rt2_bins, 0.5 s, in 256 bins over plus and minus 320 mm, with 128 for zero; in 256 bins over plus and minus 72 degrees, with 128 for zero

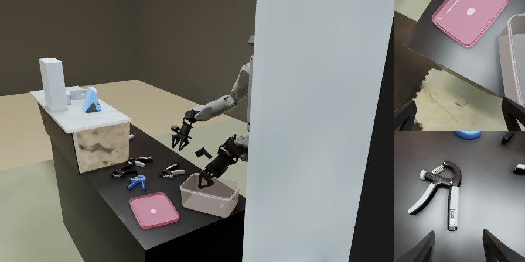R 461 -337 129, 61 18 -77, 27 -96 -1, 52. L 686 311 262, 29 -49 -82, -87 -50 0, 89. Base. Head 0 55. Camera 1386 1354 937, -50 -79 -34, -85 53 0

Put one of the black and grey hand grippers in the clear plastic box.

0 128 128 128 128 128 128 109 128 128 128 128 128 128 2 136 132 128 128 128
